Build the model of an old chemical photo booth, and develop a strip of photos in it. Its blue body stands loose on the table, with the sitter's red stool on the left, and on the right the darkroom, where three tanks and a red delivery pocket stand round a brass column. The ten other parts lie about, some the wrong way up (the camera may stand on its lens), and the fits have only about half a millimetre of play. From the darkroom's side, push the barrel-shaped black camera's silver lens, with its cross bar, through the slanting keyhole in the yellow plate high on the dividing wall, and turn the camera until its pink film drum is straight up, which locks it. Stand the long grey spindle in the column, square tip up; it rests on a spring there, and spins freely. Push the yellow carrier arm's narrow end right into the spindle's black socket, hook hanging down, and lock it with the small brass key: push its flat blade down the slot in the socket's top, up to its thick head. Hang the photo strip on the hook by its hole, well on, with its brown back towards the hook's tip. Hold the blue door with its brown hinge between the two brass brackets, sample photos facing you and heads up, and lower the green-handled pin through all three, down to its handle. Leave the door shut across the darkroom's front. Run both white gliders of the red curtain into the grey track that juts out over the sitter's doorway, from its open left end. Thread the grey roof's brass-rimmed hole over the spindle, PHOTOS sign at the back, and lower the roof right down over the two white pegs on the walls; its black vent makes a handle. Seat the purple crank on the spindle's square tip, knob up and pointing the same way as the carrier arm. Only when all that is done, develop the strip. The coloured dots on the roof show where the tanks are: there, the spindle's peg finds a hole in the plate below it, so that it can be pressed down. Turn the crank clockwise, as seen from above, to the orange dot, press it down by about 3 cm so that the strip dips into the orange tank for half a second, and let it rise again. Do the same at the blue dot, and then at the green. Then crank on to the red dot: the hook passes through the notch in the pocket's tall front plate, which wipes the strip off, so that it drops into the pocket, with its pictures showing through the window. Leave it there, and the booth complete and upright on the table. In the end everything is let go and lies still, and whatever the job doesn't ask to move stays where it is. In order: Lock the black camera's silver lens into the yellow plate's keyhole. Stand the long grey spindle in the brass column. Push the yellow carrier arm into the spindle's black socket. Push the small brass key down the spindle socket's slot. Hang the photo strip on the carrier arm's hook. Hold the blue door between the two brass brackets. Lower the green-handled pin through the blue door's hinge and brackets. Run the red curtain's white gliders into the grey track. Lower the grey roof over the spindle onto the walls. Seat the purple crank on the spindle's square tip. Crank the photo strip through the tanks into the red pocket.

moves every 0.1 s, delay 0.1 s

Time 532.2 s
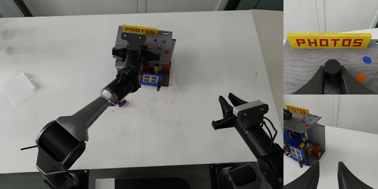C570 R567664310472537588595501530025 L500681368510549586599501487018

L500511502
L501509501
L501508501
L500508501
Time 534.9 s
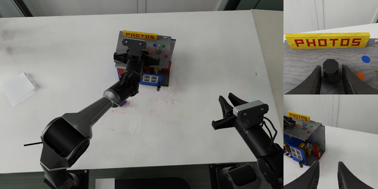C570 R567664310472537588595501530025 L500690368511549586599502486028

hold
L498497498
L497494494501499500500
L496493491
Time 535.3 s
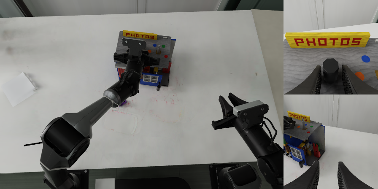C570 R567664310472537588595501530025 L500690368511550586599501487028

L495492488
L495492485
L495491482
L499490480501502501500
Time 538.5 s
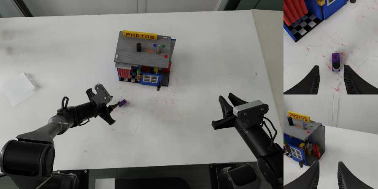C570 R567664310472537588595500530025 L474722324555569547561506421033

L497511490496501499500
L497510490496501499500
L497511490496501499500
L498510490496501499500
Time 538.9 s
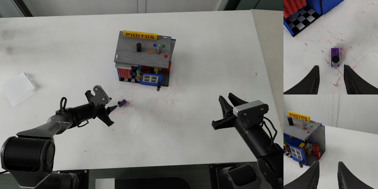C570 R567664310472537588595500530025 L473724323555570545561503421033

L500508491497501499500
L501505492
L501504492
L501504493
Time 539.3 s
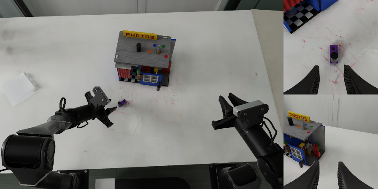C570 R567664310472537588595500530025 L473725322556570544560502420033

L501504494
L501503495
L500501497
hold
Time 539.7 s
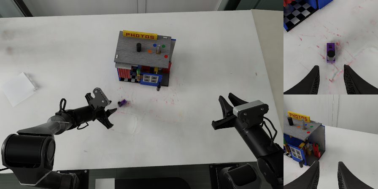C570 R567664310472537588595500530025 L473726321557570543560501420033

hold
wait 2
L504504505
L507508509501498500500
L510511511
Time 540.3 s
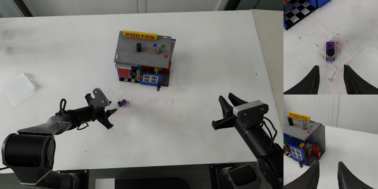C570 R567664310472537588595500530025 L473727321556571543560500420033

L512511513502500500500
L510509512
L509507510
L509505508
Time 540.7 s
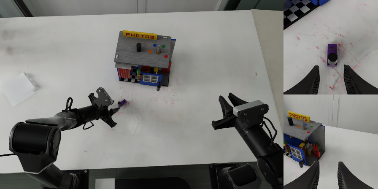C570 R567664310472537588595500530025 L475732323556571543562500421033

L510504508
L510504508
L510504508
L508503507
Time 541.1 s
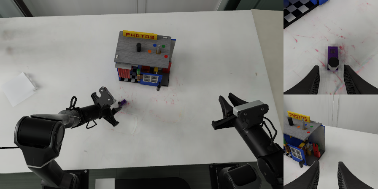C570 R567664310472537588595500530025 L477734325556571543562500421033

L508503507
L509503506
L509502506
L507501505
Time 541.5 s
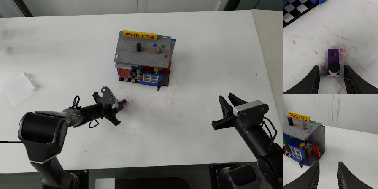C570 R567664310472537588595500530025 L479736326556571543562500421033

L505499504
L504498503
L504497503
L504498503
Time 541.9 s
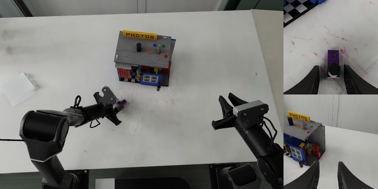C570 R567664310472537588595500530025 L479736327556571543562500421033

L504498503
L502499502
hold
hold
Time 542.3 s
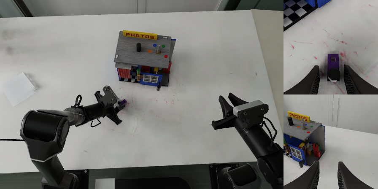C570 R567664310472537588595500530025 L480736327556570544561501421033

hold
L500500500500500500467
L500500500500500500467
L500500500500500500482
L500500500500500500486
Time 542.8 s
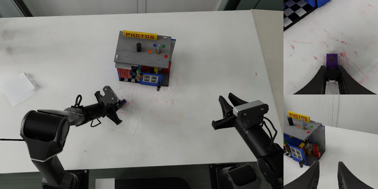C570 R567664310472537588595500530025 L480736327556570544561501421015

L500500500500500500486
L500500500500500500486
L500495499
L499491497499501501490
L499487497
L498486497
L497483500500499502490
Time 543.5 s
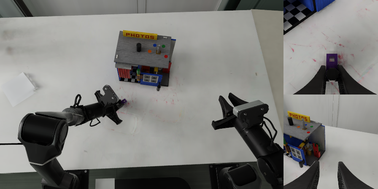C570 R567664310472537588595500530025 L481733327557570543560500420015

L495480503500497502490
L497466513506497501490
L499455522512496501490
L501444526517496500490
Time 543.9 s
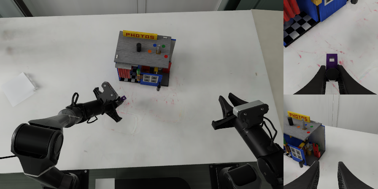C570 R567664310472537588595500530025 L481725329556568546561503421015

L501439525519496500490
L501436522519495499490
L500434519519495498490
L497441520515492498490
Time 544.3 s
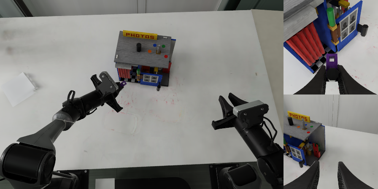C570 R567664310472537588595500530025 L482705337555556561563519425015

L494450523512490499490
L494462530507487500490
L496470535504485501490
L497480528502488501490
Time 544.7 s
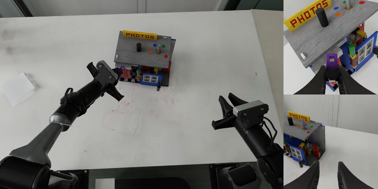C570 R567664310472537588595500530025 L482689345550547573569529434015

L498484530500486500490
L499484534499484500490
L502476541498479499490
L504471544497476498490
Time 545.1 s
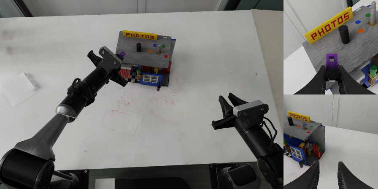C570 R567664310472537588595500530025 L482683356539545580577531445015

L511470539495475495490
L517471533493476494490
L524480520490477493490
L527488510487478492490
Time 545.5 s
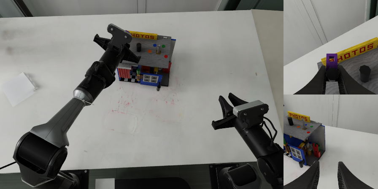C570 R567664310472537588595500530025 L488672370521546586590525465015

L531497498484480492490
L533501490483483492490
L522503489487488495490
L522502486489491495490
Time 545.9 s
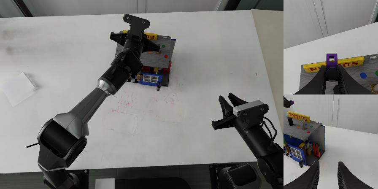C570 R567664310472537588595500530025 L501670371510557582597512480015

L525501485490493495490
L518500488493494496490
L516501487493496497490
L513502487493496498490
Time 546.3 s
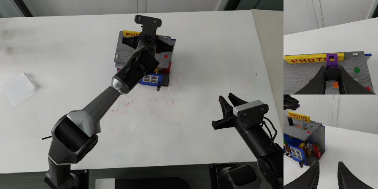C570 R567664310472537588595500530025 L509670367509564577599505484015

L512502486493496498490
L512503484493496498490
L506502488494496499490
L505502493497497499490
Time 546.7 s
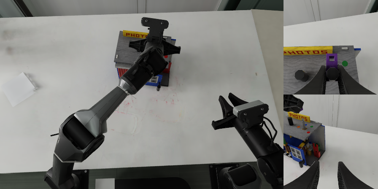C570 R567664310472537588595500530025 L515671364509568573599502486015

L505502496499498499490
L505501497
L502502498
L499503498
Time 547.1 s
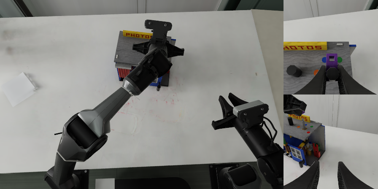C570 R567664310472537588595500530025 L518673362509570571599500487015

L497505498
L497506498
L497504499501499501490
L497498499
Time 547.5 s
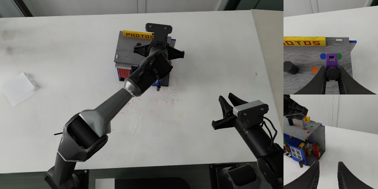C570 R567664310472537588595500530025 L518677362509571570599500487015

L496494500
L496494500
L496494500
L496494500
L496493500
L497494500
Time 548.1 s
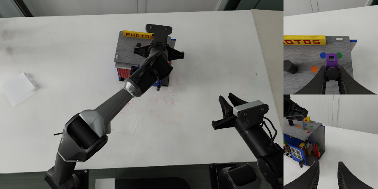C570 R567664310472537588595500530025 L518677362508571570599501488015

L498496500
L499499499
hold
hold
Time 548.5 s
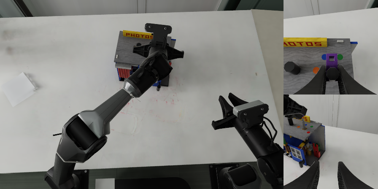C570 R567664310472537588595500530025 L517676362508570571599501488015

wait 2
L500502500
L501503499
L502505498
L502505498
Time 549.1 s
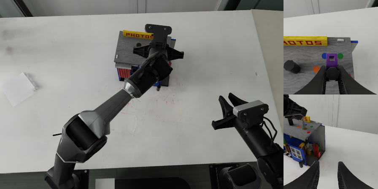C570 R567664310472537588595500530025 L517677361508570571599501488015

L502503499
hold
hold
hold
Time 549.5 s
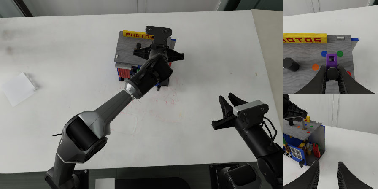C570 R567664310472537588595500530025 L518678361507570571599501489015

hold
hold
hold
hold
hold
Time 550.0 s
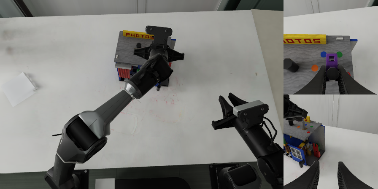C570 R567664310472537588595500530025 L518678361508570571599501488015

hold
L500500500
L501502500
L501504500
L500505500
L500505500
L500505500
L500505500
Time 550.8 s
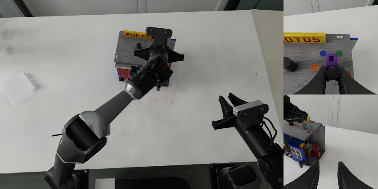C570 R567664310472537588595500530025 L518679361508570571599501488015

L500503500
hold
hold
hold
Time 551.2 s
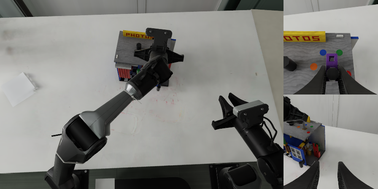C570 R567664310472537588595500530025 L518680361508570571599501488015

L500501500
L500503500
L500504500
L500505500
L500503500
hold
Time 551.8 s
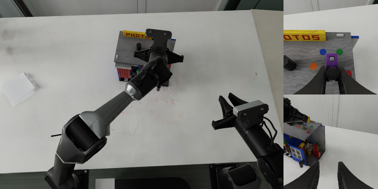C570 R567664310472537588595500530025 L518681361508570571599501488015

hold
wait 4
L500501500499500500515
L500501500499500500515
L500501500499500500512
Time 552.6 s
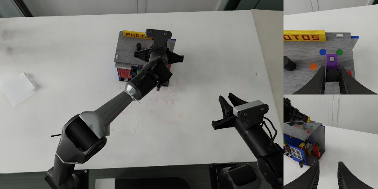C570 R567664310472537588595500530025 L518681361508569571599501488022

hold
hold
hold
L499499501501500500500
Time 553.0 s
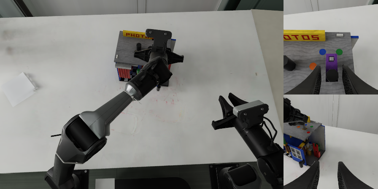C570 R567664310472537588595500530025 L518681361508570571599500488029

L499497502502500499500
L499497502503501499500
L499497501503501499500
L500496501504501499500
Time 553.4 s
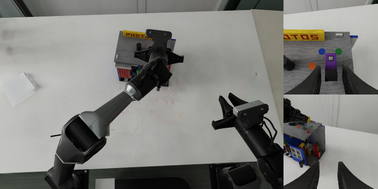C570 R567664310472537588595500530025 L518681361509569571599500487029

L500495501504502499500
L500495502504502499500
L500495502504502499500
L500496501503501499500
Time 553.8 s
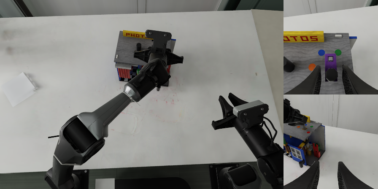C570 R567664310472537588595500530025 L518681361511568573599500486029

L500497500503501500500
L499497500503502500500
L499497501503502500500
L500497501503502499500
